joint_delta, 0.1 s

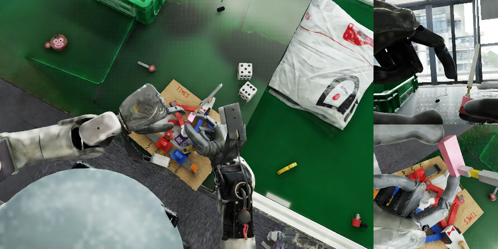R joints -20 4 29 -84 -21 4 38, 392 26 201, -9 100 2, 78 8 -63, 36, tips 93 96 104, 39 146 135, 15 103 70, -4 109 76, -20 104 68. L joints -22 22 -49 -108 -65 -2 16, 370 60 234, 54 -44 -72, -64 34 -69, 37, tips 96 -103 97, 41 -149 134, 15 -102 70, -3 -112 70, -17 -107 70. Camera 141 -94 1157, 24 13 -96, 47 -88 0

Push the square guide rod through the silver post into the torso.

R493492526507464474489464t500500500i500500500m500500500 L500500500500500500500497t500500500m500500500
